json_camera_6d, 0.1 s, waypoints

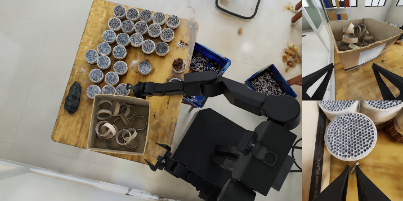R -102 -44 1425, -57 10 82, 17 -96 24, 17. L 4 273 1248, -79 -42 44, 53 -84 15, 99. Camera 1413, 0 -16 -99
{"right": {"position": [-0.102, -0.044, 1.425], "rotation": [-0.804, -0.277, -0.526, 0.171, -0.955, 0.242], "gripper": 0.017}, "left": {"position": [0.004, 0.273, 1.248], "rotation": [-0.307, -0.347, -0.886, 0.526, -0.838, 0.146], "gripper": 0.099}}

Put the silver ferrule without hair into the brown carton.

{"right": {"position": [-0.104, -0.049, 1.424], "rotation": [-0.803, -0.290, -0.521, 0.192, -0.953, 0.234], "gripper": 0.000}, "left": {"position": [0.004, 0.271, 1.246], "rotation": [-0.306, -0.347, -0.887, 0.526, -0.838, 0.145], "gripper": 0.099}}
